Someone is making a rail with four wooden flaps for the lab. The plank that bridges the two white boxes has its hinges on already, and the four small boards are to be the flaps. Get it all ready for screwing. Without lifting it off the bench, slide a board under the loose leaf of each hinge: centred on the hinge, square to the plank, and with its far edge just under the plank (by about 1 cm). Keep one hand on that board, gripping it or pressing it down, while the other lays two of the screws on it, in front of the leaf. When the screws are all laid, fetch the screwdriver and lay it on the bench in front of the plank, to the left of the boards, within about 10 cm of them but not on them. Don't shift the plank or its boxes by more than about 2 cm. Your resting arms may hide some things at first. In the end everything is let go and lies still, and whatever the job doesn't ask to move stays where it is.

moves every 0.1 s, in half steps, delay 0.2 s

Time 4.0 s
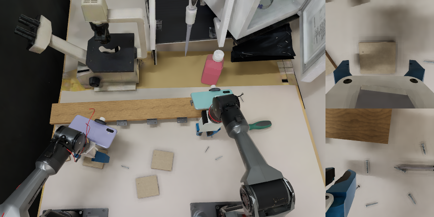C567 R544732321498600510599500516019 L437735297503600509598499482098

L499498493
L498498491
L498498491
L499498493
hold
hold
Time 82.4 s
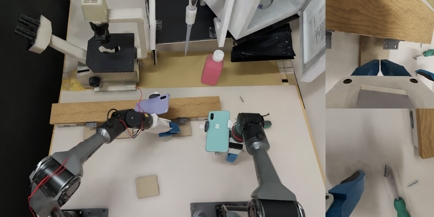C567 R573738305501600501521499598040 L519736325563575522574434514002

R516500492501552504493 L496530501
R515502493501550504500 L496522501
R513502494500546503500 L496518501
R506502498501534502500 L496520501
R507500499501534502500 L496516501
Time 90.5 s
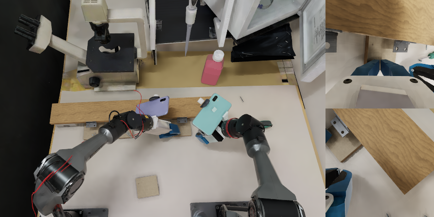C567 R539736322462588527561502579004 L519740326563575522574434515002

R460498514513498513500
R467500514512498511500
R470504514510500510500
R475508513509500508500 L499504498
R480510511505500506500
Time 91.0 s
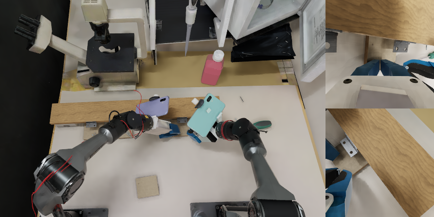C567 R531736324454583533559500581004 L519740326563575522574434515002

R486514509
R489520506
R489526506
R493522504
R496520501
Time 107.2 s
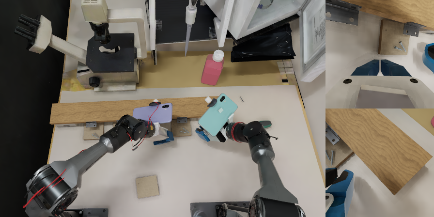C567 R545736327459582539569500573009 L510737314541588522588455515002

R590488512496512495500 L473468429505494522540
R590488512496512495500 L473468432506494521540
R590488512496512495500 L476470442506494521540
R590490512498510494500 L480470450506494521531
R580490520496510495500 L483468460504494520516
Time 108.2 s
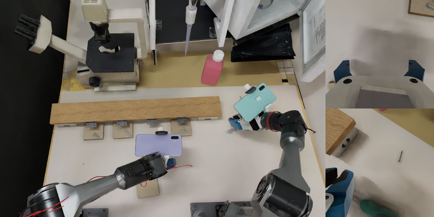C567 R577733339470585543581499558009 L501738291505596527598490516097

R532492580499516496505 L502472493504496502500
R531492576499516496500 L506470498
R525492552499512496500 L507470499502496496500
R521494545500512497500 L507470499502496496500
R520494540502512496500 L508470501503496495500
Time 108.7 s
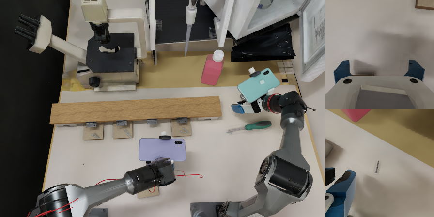C567 R581733354475587543586499551018 L499738289498596528599497517097

R518494535502510496500 L508472501503496495500
R515500531502512496500 L507476499
R511504527502514496500 L506478501
R511504522502512496500 L504484502
R510504518502510496500 L501490502
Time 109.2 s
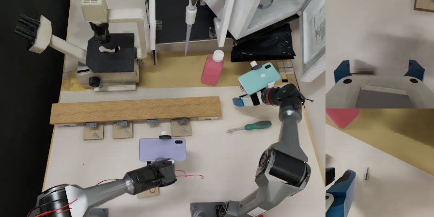C567 R582734359479587544589499545018 L500736289499596528598496518097

R507506515502510496500
R507508515502510496500
R506510511500508497500
R506510508500508497500
R505510506500508497500
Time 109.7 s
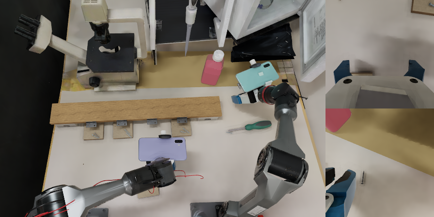C567 R582736362483587546592497540018 L500734289500596529598495518097

R507506505500506497500
R508502504
R508500501
R507498502
R507498502
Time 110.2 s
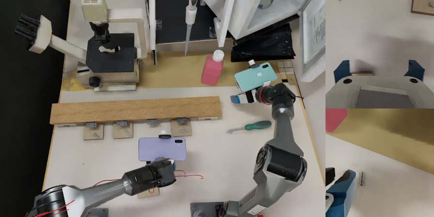C567 R582738363484587546593497537018 L500734289500596529598495518097

R508496501
R507496502
R504496502
R503496503
R503496503
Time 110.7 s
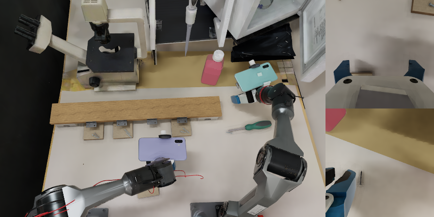C567 R583738363485588546593497537018 L500734289500596529598495518097

R501496502
R501496502
R500496503
hold
R513500510 L496504488
R528500518 L489508478
R537504524500502500500 L482514456498500501500
R541510518 L478518441
R526512507 L477520434497500500500
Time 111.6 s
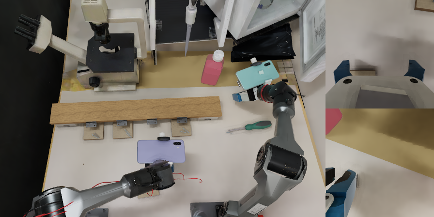C567 R586737367486587548593495535018 L497735285498596528598497519097

R512512498 L481518438
R501510492 L489512458
R498520491 L494510464499500498500
R499528493 L496510467
R499530493 L497510471
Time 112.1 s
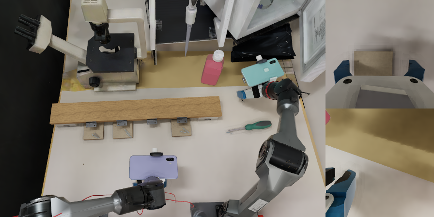C567 R590738368487587548594495534018 L491738274496596527598499519097

R499534493 L497512477
R498532494 L498512481
R498528494 L501510486499500498500
R498526494 L505512493
R498524494 L507516499
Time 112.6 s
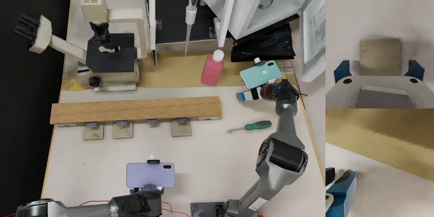C567 R590742368487587547593495535018 L489740269496596527598499519097

R496524493 L506522501
R498520491 L506518501
R498516494 L504518502
R498516491 L504518502
R498516491497500503495 L504516502
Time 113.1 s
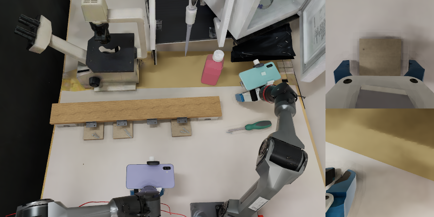C567 R590744368487587548593495535018 L490741269497596527598498518097

R498516491497500503495 L504514502
R498516491497500503495 L504514502
R499514493497500503495 L503512503
R501514492497500500495 L501512502
R502512493497500500495 L501510502
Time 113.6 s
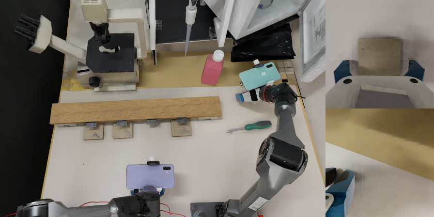C567 R589744368486587548594496535011 L490742269497596527598498518097

R502512493497500500495 L501506502
R505510493497500500495
R505510493
R505510493
R505510493
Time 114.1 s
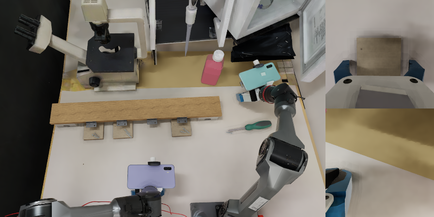C567 R589744368485586548594496535003 L490744268497596527598498518097

R503510495499500498508
R503510495
R503508495
R503508495
R503508495 L500500500500500500473
R503508495 L500500500500500500473
R503508495 L500500500500500500486
R503508495
R503508495
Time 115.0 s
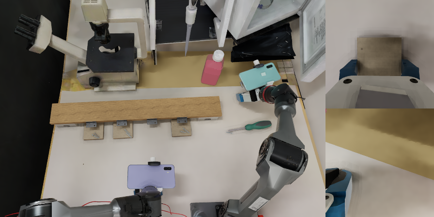C567 R589744368485586548594497535003 L490744268497596527598498518073

R503508495
R503508495
R502508496
R502508496
R502508496
R503508495
R503508495
R502508496
R502508496
R503508495 L500500513
R503508495 L502502527
R502508496 L502502553500504500500
R502508496 L504502571501506502500
R503508495 L507500582501508502500
R503508495 L508500586501508502500
R502508496 L507500587501508502500
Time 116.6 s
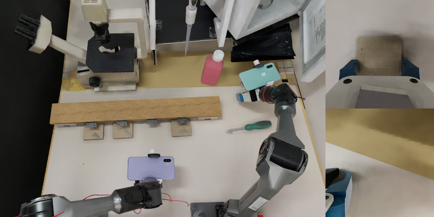C567 R589744368485586548594497534003 L490744278497596527598499518073

R502508496 L507500587501508502500
R499490493496498498500 L507500587500508500500
R495472491 L505500586500508500500
R486454486496494498500 L505500586500508500500
R475436485497492500500 L507500582500508500500
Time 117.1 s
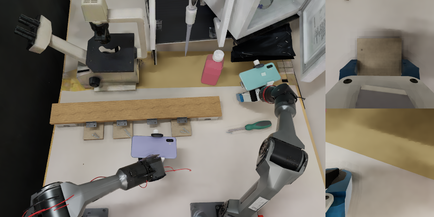C567 R589744367486587547594496535003 L491744296497596527599499514073

R463416486501490502500 L507500582500508500500
R459400494504492502500 L507500582500508500500
R459394500506492501500 L506500580498506501500
R456394497506492501500 L504500577498506501500
R451406491504490502500 L502500566498506501500
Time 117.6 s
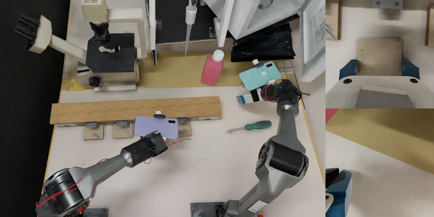C567 R586736362484589542591497540003 L493744314499596529599499510073

R446416485504490502500 L499500555498506501500
R437436479504490502500 L499500537496506501500
R429450476503490500500 L498502523496504501500
R423462472503490500500 L496502508
R421468469501492502500
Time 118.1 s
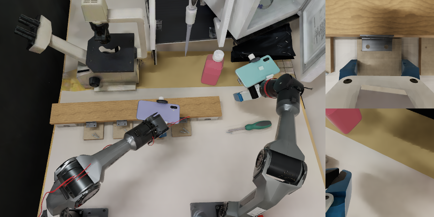C567 R578726359481590540588498547003 L494744326500596529600498507073

R421470469504492502500
R423468472505492503500
R424468477507492502500
R425466478507492502500 L497502497
R424466477507494502500
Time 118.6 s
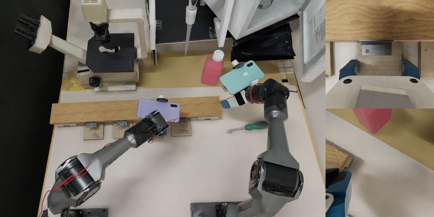C567 R564726350478591536585500553003 L494744326500596529600498506073

R426468475507494502500
R426470475507494502500 L497500497498500501513
R426470475505492503500 L497500497498500501513
R426470475505492503500 L499476498500500500507
R424470474505492503500 L503450500
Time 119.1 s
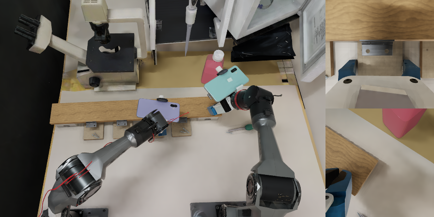C567 R550726343475591534581500559003 L493744326499596527600499506085

R424470474507494505500 L503450495502502496500
R424470474507494505500 L505454491504502492500
R426470473507494505500 L501462492505504478500
R426470473507492505500 L495470494506506467500
R425470471507492505500 L497476503507508455500
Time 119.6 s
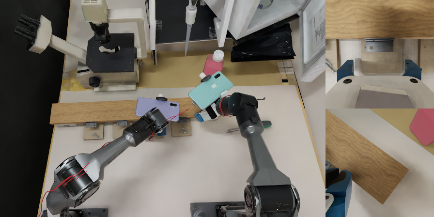C567 R537725336473591531577501564003 L491739323500597525600499506085

R423472472507494505500 L503478510511508450500
R423472472505494506500 L503478513511510447460
R425472471505494506500 L504476515511510447460
R425470471505494506500 L501476514512510449460
R425470471505494506500 L501474514512508449460
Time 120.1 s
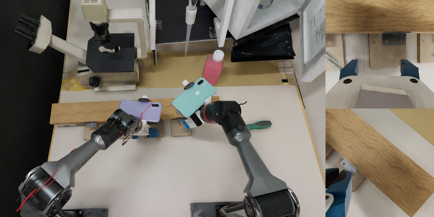C567 R524725329470591529572502569003 L488739322531592524595468501052

R426472473505494506500 L501474514514506457467
R428474471506492508500 L501474517513504466484
R437482477506492508500 L503476516512500480500
R445490480505494509500 L503480513510498490500
R456496487505494509500 L502494512506496495500
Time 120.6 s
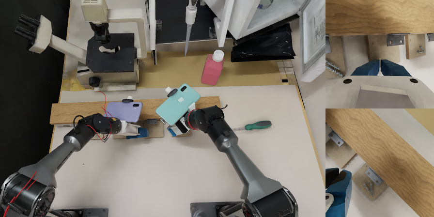C567 R511726323468591526567502574003 L487738322556579524582444495002

R461500490504494507500 L500508510506496498500
R468494495504496507500 L499508511506496498500
R471492496504494507500 L498514510
R471492496504494507500 L498518507
R471492496504494507500 L498520507
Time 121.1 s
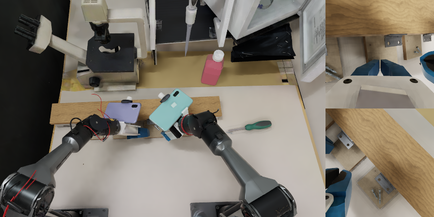C567 R508729321466591526565502576003 L488739323558577526581442493002

R473488496502496509500 L496514508
R473488496502496509500 L495510507
R472490497502496509500 L493510504
R472490497504496507500 L493510504
R475490497502496506500 L493510504
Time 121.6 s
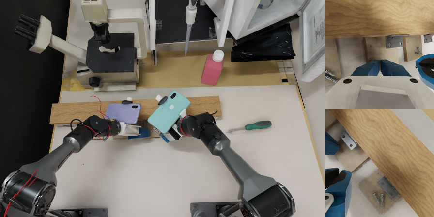C567 R506732320464590524562503579003 L489740323559576527580441493001

R475488497502496506500 L493510504
R476484496502498506500 L491510502500498503505
R477480498504498507500 L494510502501498504505
R479478499504500507500 L494508502501498504505
R480478501504500507500 L494508502501498504505
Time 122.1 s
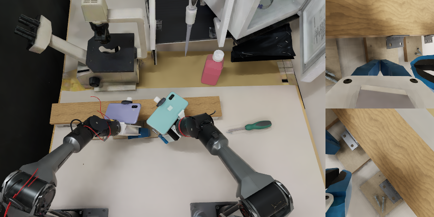C567 R505734319464590523560503580003 L489740324559576527580440494001

R480478501504500507500 L491508502
R480476501504500507500 L493508501
R483478501502500506500 L493508501
R488482502 L492508499
R493486504 L492508499
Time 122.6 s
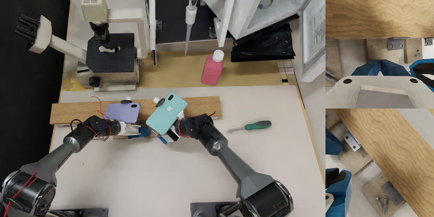C567 R503733319462590523560504580003 L489740324558576528580440496001

R497490503 L493508498
R498494501 L493508498
L493508498
L492508499
R502502496 L492508499
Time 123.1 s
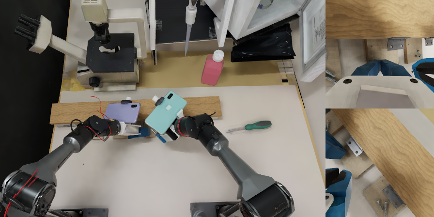C567 R502731320461589525560504580003 L489740324558576528580440496001

L492508499
L493508498
L493508498
R502490499501500502500 L493508498
R502478499501498504500 L493508501
R497474503502496509500 L492508499
R496474508503494510500 L493508498
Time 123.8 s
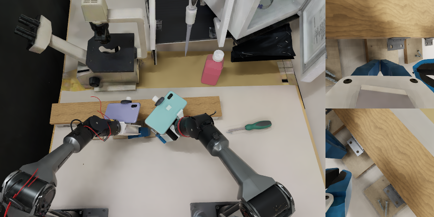C567 R502730319460588524559505580003 L489740324558576528580440496001

R492502519504494512500 L493508498
R489528524506494513500 L492508499
R492534519505496509500 L492508499
R494544518504496507500 L493508498
R497544518502496509500 L493508498
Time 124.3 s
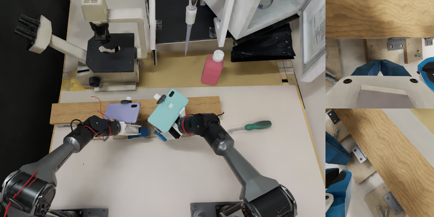C567 R500729321451584524555508583003 L489740324558576528580440496001

R498538517504496507500 L492508499
R497536515502498506500 L492508499
R497532513 L492508499
R499532511501500502500 L493508498
R500530510 L493508498
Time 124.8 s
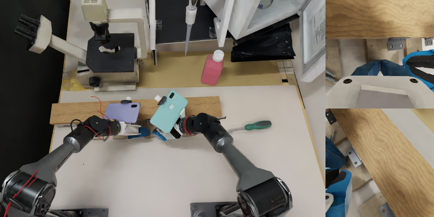C567 R497734323445580524552510585003 L489740324558576528580440496001

R500530510 L493508498
R502530509 L493508498
R502526506 L493508498
R504524502 L492508499
R503524500 L492508499
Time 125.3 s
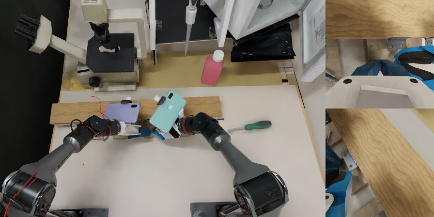C567 R496737325444579525552510585003 L489740324558576528580440496001

R506522501 L493508498
R506520501 L493508498
R506516498 L492508499
R506516498 L493508501
R506516498499500498514 L493508498
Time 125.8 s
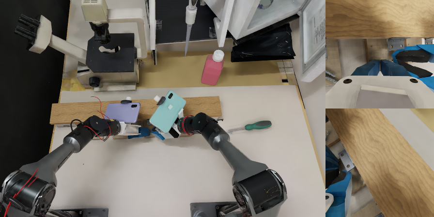C567 R496738325444579525552510585003 L489740324558576528580440496001

R506516498499500498507 L493508498
R504512499 L493508498
R503508500 L493508498
R501504502 L492508499
L492508499
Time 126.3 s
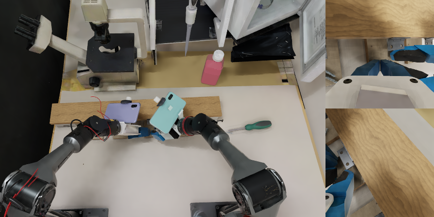C567 R496740325445580524552510585010 L489740324558576528580440496001

L493508498
L493508498
L492508499
L492508499
L493508498
L493508498
L492508499
L493508498
L493508498
R507492496500500497500 L492508499
R513482494501498494500 L492508499
R531470488500496490500 L493508498
R545456489501494489500 L493508498
R562462491501492486500 L492508499
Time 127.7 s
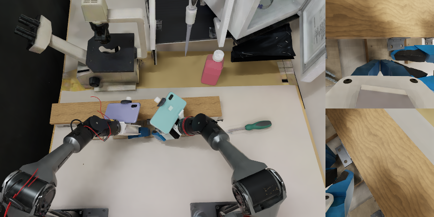C567 R499740324447581524552508585010 L489740324558576528580440496001

R573474495502492483500 L492508499
R581488495502492483500 L493508498
R584492496502492483500 L493508498
R586494497502492483500 L492508499
R587498496502490483500 L492508499
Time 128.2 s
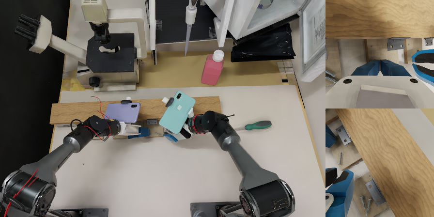C567 R513736322455587521549504587010 L489740324558576528580440496001

R587498496500488482500 L493508498
R587498496500488482500 L493508498
R587496496500488482500 L493508498
R588494498502488483500 L493508498
R590494499502488483500 L492508499
